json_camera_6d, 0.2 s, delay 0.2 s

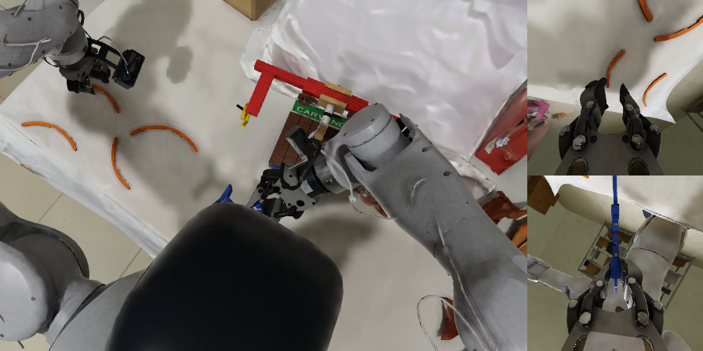R -15 54 1008, -75 40 53, 62 71 35, 16. L -347 -185 1231, 3 29 96, -29 92 -27, 20. Camera 1221, 0 -23 -97
{"right": {"position": [-0.015, 0.054, 1.008], "rotation": [0.238, -0.586, 0.774, 0.617, 0.707, 0.345], "gripper": 0.016}, "left": {"position": [-0.347, -0.185, 1.231], "rotation": [0.958, 0.264, -0.113, -0.285, 0.920, -0.269], "gripper": 0.020}}

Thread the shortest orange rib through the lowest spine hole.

{"right": {"position": [-0.015, 0.054, 1.008], "rotation": [0.239, -0.587, 0.773, 0.617, 0.707, 0.346], "gripper": 0.000}, "left": {"position": [-0.369, -0.205, 1.240], "rotation": [0.950, 0.305, -0.070, -0.313, 0.925, -0.216], "gripper": 0.019}}
